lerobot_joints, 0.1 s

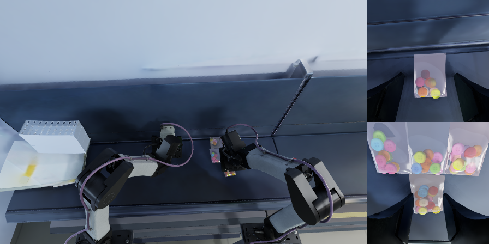R joints 25 90 44 -23 9 21, 269 -202 20, 38 1 -93, 2 -100 0, 46. L joints -41 113 53 19 -29 -23, 384 70 19, 82 -7 -57, -8 -100 0, 80. Camera -89 15 914, 57 -2 -82, -5 -100 -1
{"right_j1.pos": 24.6, "right_j2.pos": 90.5, "right_j3.pos": 44.2, "right_j4.pos": -23.0, "right_j5.pos": 8.5, "right_j6.pos": 21.4, "right_grip.pos": 53, "left_j1.pos": -40.9, "left_j2.pos": 112.5, "left_j3.pos": 52.6, "left_j4.pos": 18.7, "left_j5.pos": -29.0, "left_j6.pos": -23.0, "left_grip.pos": 92}

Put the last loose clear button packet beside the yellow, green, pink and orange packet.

{"right_j1.pos": 24.5, "right_j2.pos": 90.5, "right_j3.pos": 44.2, "right_j4.pos": -23.0, "right_j5.pos": 8.5, "right_j6.pos": 21.4, "right_grip.pos": 72, "left_j1.pos": -41.1, "left_j2.pos": 113.1, "left_j3.pos": 52.6, "left_j4.pos": 19.2, "left_j5.pos": -29.1, "left_j6.pos": -23.7, "left_grip.pos": 47}
